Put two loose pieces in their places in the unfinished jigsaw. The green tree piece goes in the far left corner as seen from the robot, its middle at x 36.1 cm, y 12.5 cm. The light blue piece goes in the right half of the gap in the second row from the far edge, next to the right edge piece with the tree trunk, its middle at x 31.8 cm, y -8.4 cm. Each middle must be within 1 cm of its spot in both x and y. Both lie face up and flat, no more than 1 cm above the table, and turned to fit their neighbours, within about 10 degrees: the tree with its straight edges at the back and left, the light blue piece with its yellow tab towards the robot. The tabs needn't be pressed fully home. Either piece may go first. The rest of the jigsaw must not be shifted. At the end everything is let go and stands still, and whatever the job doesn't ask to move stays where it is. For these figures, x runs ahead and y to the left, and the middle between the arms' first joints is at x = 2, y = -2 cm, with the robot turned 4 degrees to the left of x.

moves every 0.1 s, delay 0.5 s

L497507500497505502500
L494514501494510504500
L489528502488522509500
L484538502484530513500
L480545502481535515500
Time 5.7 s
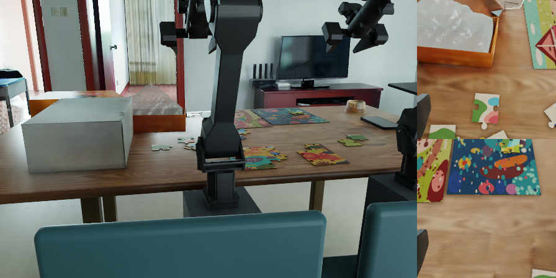C517 R596512521486563576598499519085 L493510501489571570599499516087

L480546502481537515500
L479547501480537515500
L479546502480537516500
L479549502481536515500
L477550502481535515500
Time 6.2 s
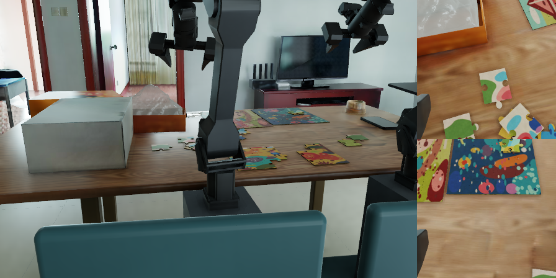C517 R596512521486563576598499519085 L488525500503584555596512476087

L476553502481533514500
L477554502482533514500
L479548502486526512500
L482540502489521509500
L488525502494513505500
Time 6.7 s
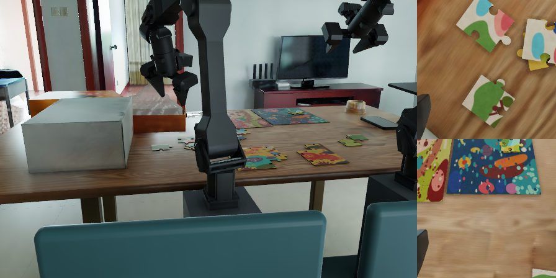C517 R596512521486564576598499519085 L478548498507597523563514424087

L493514501497507503500
L497504501
hold
hold
hold
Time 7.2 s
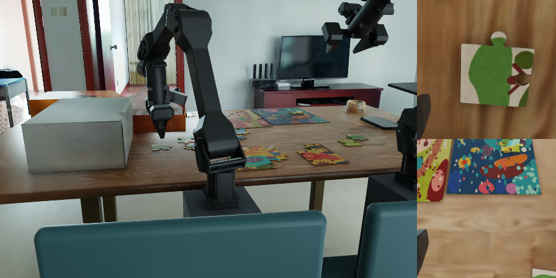C517 R596512521486564576598499519085 L467572496494600498520499402087

hold
hold
hold
L499503501500500500487
L498507502500500500487
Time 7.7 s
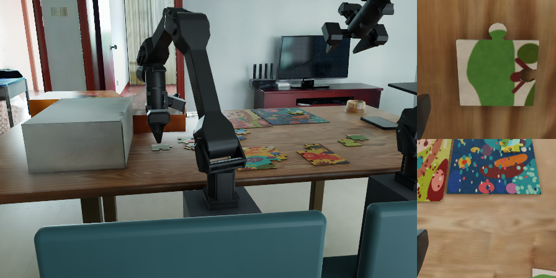C517 R596512521486564576598499519085 L466574496492600497516498401087

L497513501
L497517501500499500505
L498516500
L499512500
L499507501
L499505499
L500503499
L501502499
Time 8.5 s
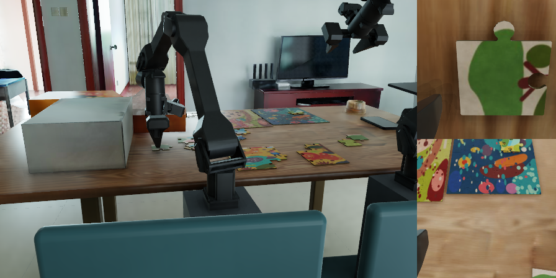C517 R596512521486564576598499519085 L465579497492600497516498401073

hold
hold
hold
hold
hold
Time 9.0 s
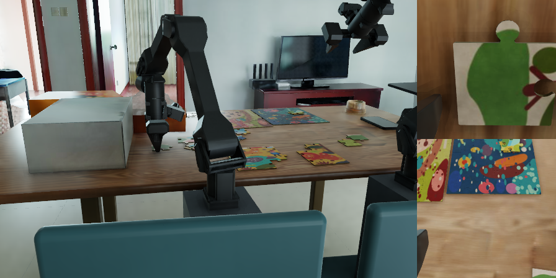C517 R596512521486564576598499519085 L465582497492600497516498401073

hold
L500502500
hold
hold
L500502499
hold
hold
L501502500
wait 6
L500501500499500500476
L500501500499500500476
L500496502501500500487
L500500500500500500500
L500500500500500500500
hold
L499500500500500500506
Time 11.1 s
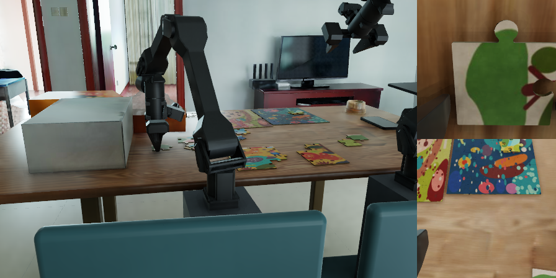C517 R596512521486564576598499519085 L465582497493600497516498401052

L501497500
L501495499
L503488500
L504482500
L505482501
L504485501
L502492500
L500496500
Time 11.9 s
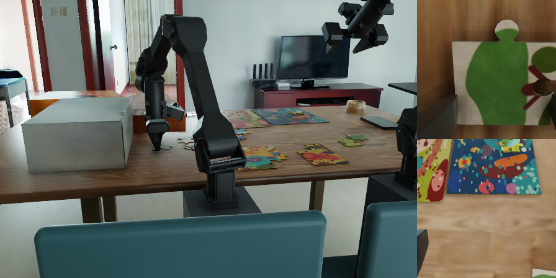C517 R596512521486564576598499519085 L465580496493600496516497401053

hold
hold
L500498501
L499498501
hold
